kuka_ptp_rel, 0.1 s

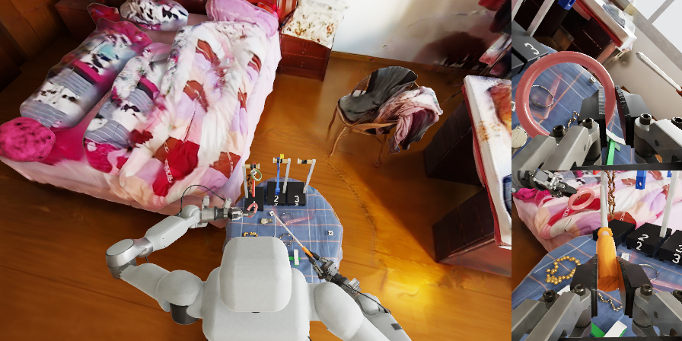R joints 31 -44 -120 124 41 31 -28, 230 -224 233, 73 63 -25, 64 -76 -5, 18. L joints 14 -33 51 -89 -89 12 48, 427 31 215, 9 -98 -18, -69 -19 70, 10. Camera -100 -13 1442, 53 2 -84, 2 -100 -1

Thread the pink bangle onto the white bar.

R: GRIP(0.0)
L: PTP_REL {A1 0.83, A2 -2.71, A3 -1.51, A4 1.55, A5 0.21, A6 0.51, A7 2.93}
L: GRIP(0.0)
